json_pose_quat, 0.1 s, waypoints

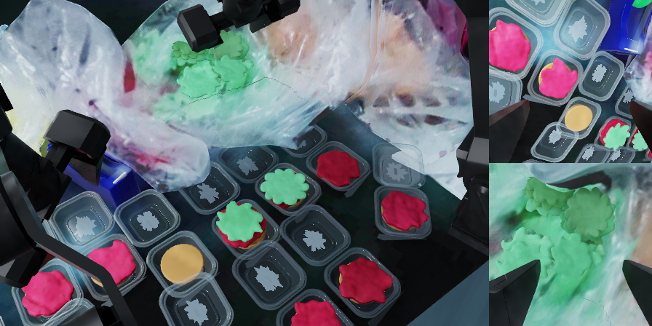R 464 -299 140, 39 -21 -90, -37 -93 5, 69. L 387 94 151, 9 -27 -96, 24 -93 29, 86. Camera 26 210 635, 40 -48 -78, -78 -62 -1
{"right": {"position": [0.464, -0.299, 0.140], "rotation": [0.069, 0.957, -0.180, 0.217], "gripper": 0.069}, "left": {"position": [0.387, 0.094, 0.151], "rotation": [0.143, 0.981, 0.126, 0.030], "gripper": 0.086}}

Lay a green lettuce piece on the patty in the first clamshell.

{"right": {"position": [0.465, -0.299, 0.131], "rotation": [0.066, 0.969, -0.122, 0.205]}, "left": {"position": [0.388, 0.094, 0.151], "rotation": [0.143, 0.981, 0.131, 0.026]}}
